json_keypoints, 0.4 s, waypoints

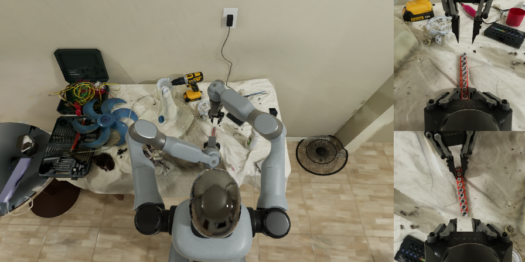R 612 -41 64, 0 -1 -100, 26 97 -1, 29. L 518 -26 13, 70 -8 -71, -12 -99 0, 15. Camera -160 33 1273, 51 3 -86, 2 -100 -2
{"right": {"points": [612.4, -39.9, 184.1, 605.5, -64.3, 64.3, 618.3, -16.9, 64.0]}, "left": {"points": [434.2, -16.2, 98.8, 515.9, -43.8, 13.5, 520.0, -8.7, 13.4]}}

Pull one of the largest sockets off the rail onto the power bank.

{"right": {"points": [611.9, -37.7, 148.3, 605.8, -61.1, 28.4, 617.8, -14.5, 28.3]}, "left": {"points": [434.0, -16.1, 98.8, 516.0, -40.3, 13.5, 519.4, -12.3, 13.4]}}
